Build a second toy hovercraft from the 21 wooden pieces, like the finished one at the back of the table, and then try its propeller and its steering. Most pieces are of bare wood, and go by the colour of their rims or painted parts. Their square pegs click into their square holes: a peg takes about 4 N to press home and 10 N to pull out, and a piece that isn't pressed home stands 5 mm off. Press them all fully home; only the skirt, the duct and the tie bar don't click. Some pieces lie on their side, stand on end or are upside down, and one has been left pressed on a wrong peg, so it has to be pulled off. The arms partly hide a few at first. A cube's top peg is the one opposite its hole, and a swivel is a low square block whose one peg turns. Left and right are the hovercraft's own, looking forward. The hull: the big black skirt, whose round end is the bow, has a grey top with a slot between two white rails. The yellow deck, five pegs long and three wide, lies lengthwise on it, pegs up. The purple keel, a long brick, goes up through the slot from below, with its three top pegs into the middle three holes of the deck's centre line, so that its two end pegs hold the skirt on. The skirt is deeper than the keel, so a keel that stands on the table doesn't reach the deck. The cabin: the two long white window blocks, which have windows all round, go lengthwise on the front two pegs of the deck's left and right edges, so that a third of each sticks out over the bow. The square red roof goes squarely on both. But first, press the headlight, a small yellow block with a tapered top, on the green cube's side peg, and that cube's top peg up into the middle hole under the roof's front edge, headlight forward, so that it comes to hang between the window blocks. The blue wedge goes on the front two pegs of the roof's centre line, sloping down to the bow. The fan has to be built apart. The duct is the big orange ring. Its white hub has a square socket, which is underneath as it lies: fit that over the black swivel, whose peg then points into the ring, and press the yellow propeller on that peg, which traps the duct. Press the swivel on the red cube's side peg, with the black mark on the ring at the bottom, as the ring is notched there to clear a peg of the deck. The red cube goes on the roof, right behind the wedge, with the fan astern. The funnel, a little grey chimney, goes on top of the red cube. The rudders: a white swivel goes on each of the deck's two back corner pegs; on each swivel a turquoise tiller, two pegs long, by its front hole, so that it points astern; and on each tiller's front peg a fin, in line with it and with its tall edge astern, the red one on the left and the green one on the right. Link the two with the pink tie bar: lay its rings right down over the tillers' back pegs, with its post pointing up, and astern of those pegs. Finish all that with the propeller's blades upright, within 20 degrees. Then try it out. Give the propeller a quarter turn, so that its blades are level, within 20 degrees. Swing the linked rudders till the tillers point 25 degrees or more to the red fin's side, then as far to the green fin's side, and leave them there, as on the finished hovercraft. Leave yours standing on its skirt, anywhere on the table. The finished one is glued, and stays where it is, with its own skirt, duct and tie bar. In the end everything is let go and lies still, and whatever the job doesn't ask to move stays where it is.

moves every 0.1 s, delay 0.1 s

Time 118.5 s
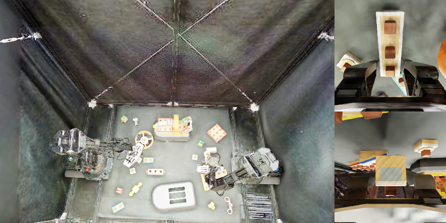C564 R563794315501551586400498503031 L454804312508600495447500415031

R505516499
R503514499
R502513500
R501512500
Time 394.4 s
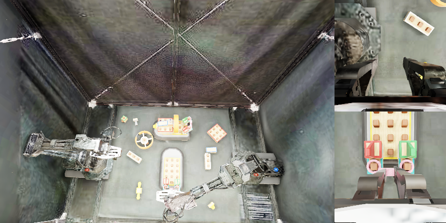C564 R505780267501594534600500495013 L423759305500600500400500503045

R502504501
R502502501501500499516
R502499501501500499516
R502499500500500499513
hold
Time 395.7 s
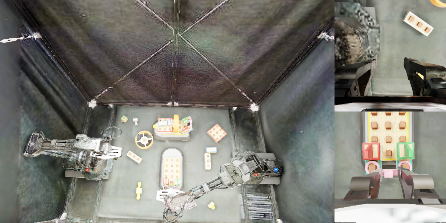C564 R506777268504594535600498493027 L425760305501600499400501497052

R504466501499509505500 L518514503500483500500
R509470507498515507500 L521517504500480500500
R513473511498520508500 L523521506500478501500
R515477516498522507500 L523522507500477501500
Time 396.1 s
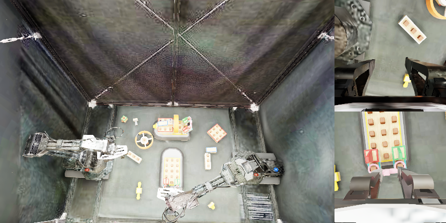C564 R508767269504594533598504479027 L433765306501600499403501475052

R517479519498522507500 L522523507500477501500
R518481518498522507500 L521523507500477500500
R519482517498522507500 L520523508500477500500
R519483516498522506500 L519524509500477500500
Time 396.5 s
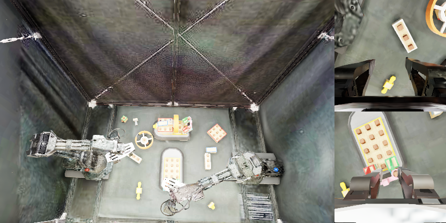C564 R514761275505596529588510453027 L441772308501600499414500449052

R519484515498522506500 L518525510500477500500
R520486516499522506500 L517525510500477500500
R520487515499522506500 L515526510500477500500
R520488515499522506500 L514527510500477500500
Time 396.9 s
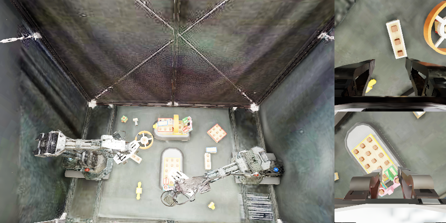C564 R521756281505596526571515431027 L447781311500600500431500427052

R521489514498523506500 L511532509500481500500
R522490514498523505500 L506537507500486500500
R522490513499522505500 L502526505500493500500
R522492513499522505500 L499512503500496500500
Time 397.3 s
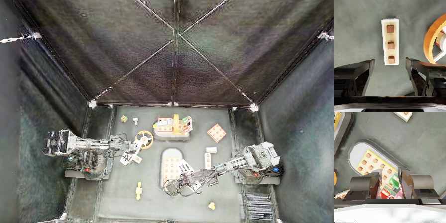C564 R528752286506597522548517414027 L451792313501600500445500417052

R523494512499522505500 L498502502
R523495512499523505500 L497501502
R523495511499523505500 L497501502
R523496511499523504500 L497501502
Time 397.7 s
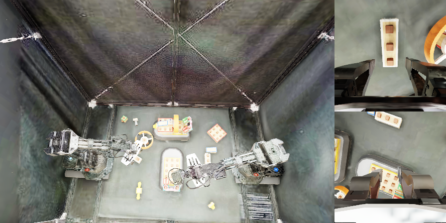C564 R537749290505598519522517404027 L451793313500600500446500416052

R523497510499522504500 L498499502
R523498510498522504500
R523500510499523504500
R523501509499523503500
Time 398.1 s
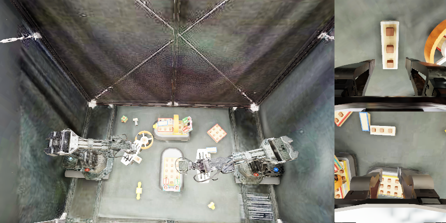C564 R545747294504599515494516401027 L450793314500600500447500415052

R523502508499523503500
R524503507499523503500
R523504508499523503500
R523505507499522502500
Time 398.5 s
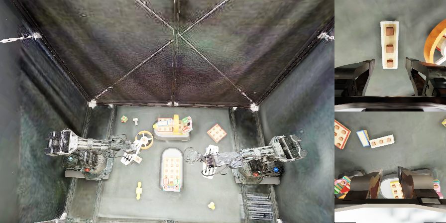C564 R554746297503599512466512407027 L450793314501600500447500415052

R523507506499522502500
R523507505499523502500
R523508505499523501500
R523509505498523501500
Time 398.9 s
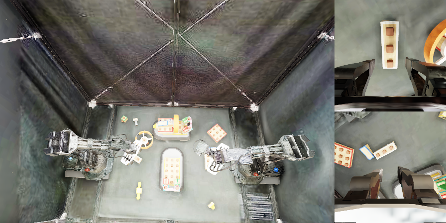C564 R563747299502600509441509420027 L450793314501600500447500415052

R522510505498523501500
R521510504499523501500
R521511503499523500500
R522512503499522500500
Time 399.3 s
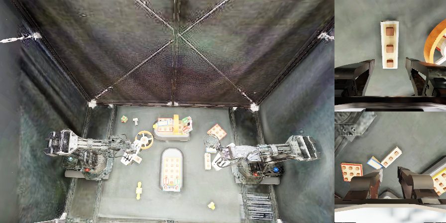C564 R572749300501600506421504439027 L450793314501600500447500415052

R522513503499523500500
R521514502498523500500
R521515501498523500500
R520515501498523499500
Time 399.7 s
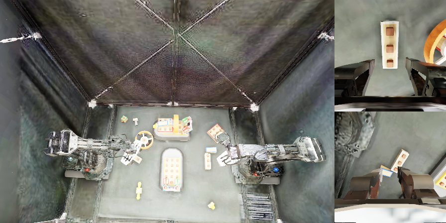C564 R580752301499600503407500463027 L450793314501600500447500415052

R512512501499515498500
R510512501499513498500
R510512501499514498500
R511512501499514498500
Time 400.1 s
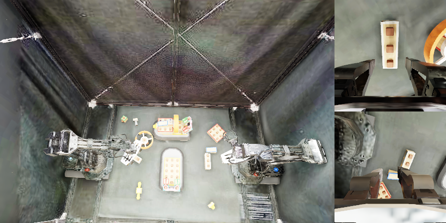C564 R585754300498600501402498481027 L450793314501600500447500415052

R507510501500509498500
R505509501500508497500
R505509501500508497500
R506510501499509497500
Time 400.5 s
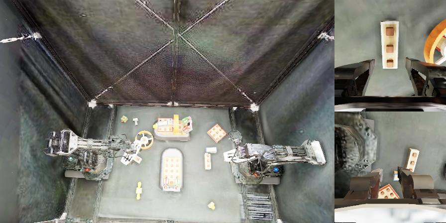C564 R588756300497600500400497491027 L450793314501600500447500415052

R506510501499509497500
R505510501499509497500
R504509501500508497500
R502507501500505497500
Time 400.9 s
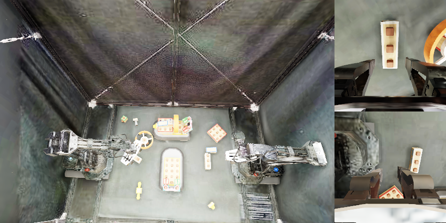C564 R590758300496600499400496501027 L450793314501600500447500415052

R501506501500502497500
R499505501500501497500
R499505501500501496500
R499505502500501497500
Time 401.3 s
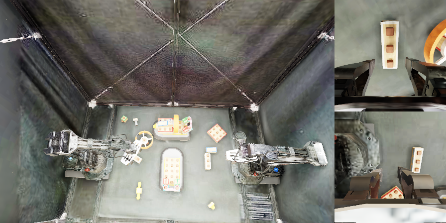C564 R591758300496600499400496502027 L450793314501600500447500415052

R499505502500501497500
R499504501
R499503501
hold
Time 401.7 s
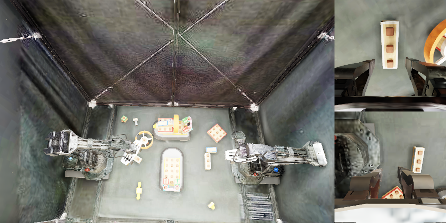C564 R591759300498600499400498503027 L450793314501600500447500415052

hold
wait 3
L501503500
L501505499
L499508499
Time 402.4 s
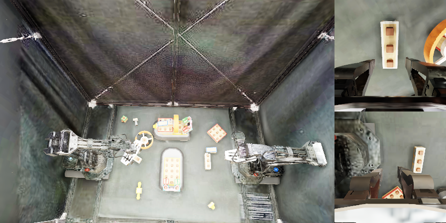C564 R591759301498600499400498503027 L451793314501600500447501415052

L499510499
L498509500
L498510500
L499510500
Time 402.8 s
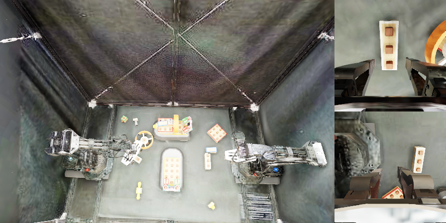C564 R591759301498600499400498503027 L451795314501600500447501415052

L498509499
L498509500
L498510499
L498509499
